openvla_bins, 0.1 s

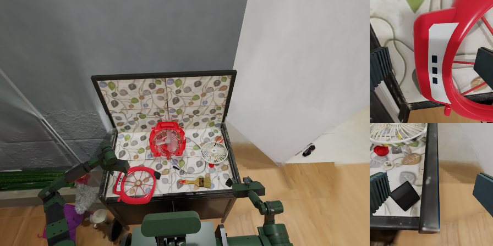R 332 337 1173, -6 -19 98, 100 -8 5, 86. L -409 320 1239, -1 66 75, 99 11 -8, 86. Camera 1207, 0 -66 -75

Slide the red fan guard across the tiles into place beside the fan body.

128 128 128 128 128 128 255 126 130 130 128 128 128 254
